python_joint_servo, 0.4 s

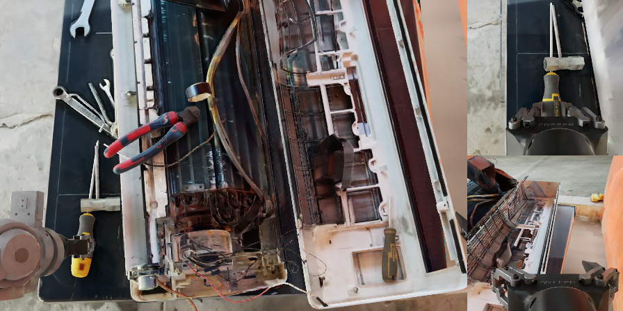R joints -121 73 71 135 21 -31 -37, 304 -338 221, 80 22 -56, 27 -96 0, 102. L joints 41 -7 47 -117 -107 22 -32, 289 317 19, 24 -11 -97, -2 -99 11, 33. Camera 92 46 1063, 33 0 -94, -1 -100 0
right.servo_j([-2.112, 1.270, 1.237, 2.357, 0.364, -0.545, -0.639])
right.gripper.move(0.102)
left.servo_j([0.712, -0.116, 0.815, -2.048, -1.866, 0.376, -0.565])
left.gripper.move(0.033)

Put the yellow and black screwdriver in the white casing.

left.servo_j([0.740, -0.069, 0.835, -2.075, -1.839, 0.337, -0.533])
left.gripper.move(0.018)
